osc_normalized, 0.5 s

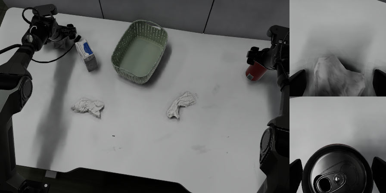R 532 -373 116, 46 -6 -88, -13 -99 0, 81. L 577 356 15, 38 14 -91, 34 -94 0, 79. Camera 35 -51 943, 35 5 -93, 15 -99 0

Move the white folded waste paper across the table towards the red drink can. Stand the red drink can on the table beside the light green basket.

[-0.001, -0.006, -0.006, -0.005, 0.000, -0.002, -0.56, -0.001, 0.000, -0.023, 0.000, 0.002, 0.000, -0.54]
